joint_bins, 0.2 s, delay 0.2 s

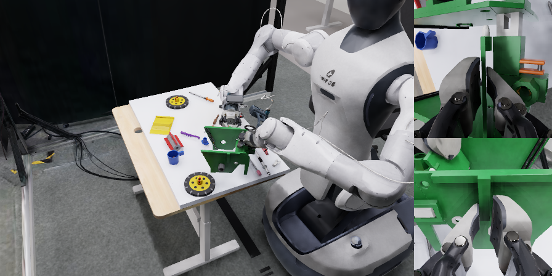R joints -106 -8 67 -106 -44 -30 -28, 366 -209 158, 49 86 -14, 87 -49 0, 10. L joints 33 -66 -14 -100 67 -39 -26, 361 -120 173, 6 -74 -67, -79 37 -48, 4. Camera 880 695 971, -32 -71 -63, -91 41 0

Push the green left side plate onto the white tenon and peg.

131 124 128 128 128 127 133 0 128 128 128 128 128 128 128 0
